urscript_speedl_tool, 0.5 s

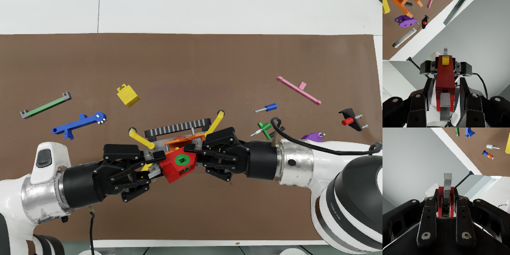R 1 412 -6, -98 19 10, 7 71 -70, 25. L -58 392 -27, 95 19 25, -5 -69 73, 39. Camera 748, 0 99 11, 100 0 0

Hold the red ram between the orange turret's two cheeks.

speedl(in_tool([0.000, -0.001, 0.001, 0.00, 0.00, 0.00]), a=5) # right
rq_move(254) # right
speedl(in_tool([0.000, 0.000, -0.001, 0.00, 0.00, -0.01]), a=5) # left
rq_move(255) # left
